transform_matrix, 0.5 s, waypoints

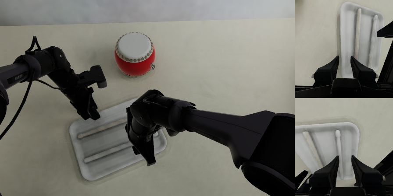R 216 39 50, -6 14 -99, -92 -39 0, 35. L 319 178 43, -19 -36 -91, -87 -37 33, 35. Camera 17 6 706, 47 1 -88, 2 -100 0
right matrix: 0.386 -0.920 -0.060 0.216 -0.910 -0.391 0.137 0.039 -0.150 0.002 -0.989 0.050; gripper: 0.035
left matrix: 0.461 -0.866 -0.194 0.319 -0.853 -0.373 -0.364 0.178 0.242 0.334 -0.911 0.043; gripper: 0.035

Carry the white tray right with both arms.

right matrix: 0.418 -0.907 0.053 0.196 -0.882 -0.391 0.262 0.033 -0.217 -0.156 -0.964 0.048; gripper: 0.036
left matrix: 0.463 -0.865 -0.194 0.319 -0.853 -0.375 -0.363 0.178 0.241 0.334 -0.911 0.043; gripper: 0.036
